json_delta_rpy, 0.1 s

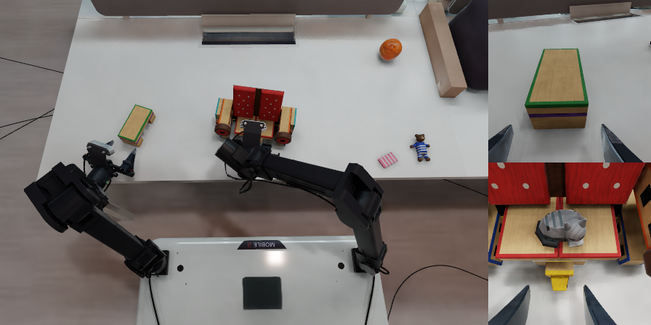R 349 22 59, 69 -11 -71, -16 -99 0, 49. L 350 439 40, 90 -34 -26, -35 -94 -1, 80. Camera -42 57 907, 36 -1 -93, -1 -100 1

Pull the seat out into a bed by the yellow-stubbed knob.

{"right": {"position": {"x": 3.8, "y": 0.2, "z": -5.9}}, "left": {"position": {"x": 5.0, "y": -1.1, "z": -3.4}, "rotation": {"roll": 0.0, "pitch": 0.0, "yaw": 0.3}, "grip": 0.92}}
